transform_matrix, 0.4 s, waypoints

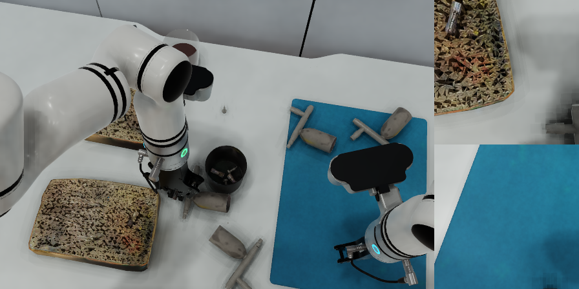R 327 -160 20, 10 4 -99, 35 -94 0, 2. L 375 127 11, -5 -3 -100, -13 -99 3, 13. Camera 114 10 775, 42 8 -90, 19 -98 0
right matrix: 0.930 0.354 0.098 0.327 0.352 -0.935 0.037 -0.160 0.105 0.000 -0.994 0.020; gripper: 0.002
left matrix: 0.990 -0.129 -0.053 0.375 -0.131 -0.991 -0.025 0.127 -0.049 0.032 -0.998 0.011; gripper: 0.013

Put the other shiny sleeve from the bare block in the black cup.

right matrix: 0.931 0.352 0.098 0.327 0.350 -0.936 0.037 -0.161 0.105 0.000 -0.994 0.020; gripper: 0.000
left matrix: 0.990 -0.129 -0.052 0.375 -0.130 -0.991 -0.025 0.128 -0.049 0.032 -0.998 0.009; gripper: 0.000
